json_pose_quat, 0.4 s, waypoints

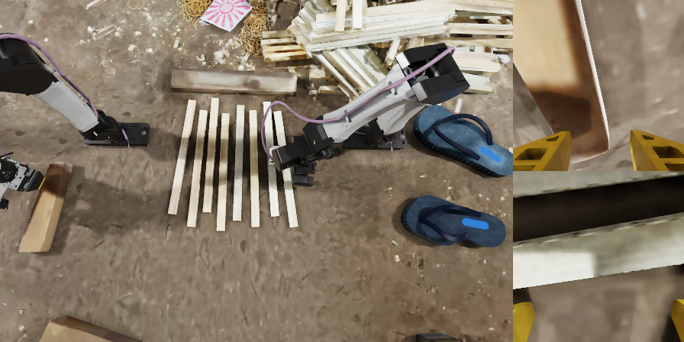R -88 -168 13, -1 4 -100, 100 -2 -1, 94. L -157 590 85, 0 1 -100, 33 94 1, 39. Camera -307 -29 873, 22 -1 -97, 1 -100 1
{"right": {"position": [-0.088, -0.168, 0.013], "rotation": [0.016, -0.714, -0.700, -0.012], "gripper": 0.094}, "left": {"position": [-0.157, 0.590, 0.085], "rotation": [0.001, 0.170, 0.986, 0.007], "gripper": 0.039}}

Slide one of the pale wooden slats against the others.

{"left": {"position": [-0.218, 0.580, 0.079], "rotation": [-0.003, 0.092, 0.996, 0.003], "gripper": 0.094}}
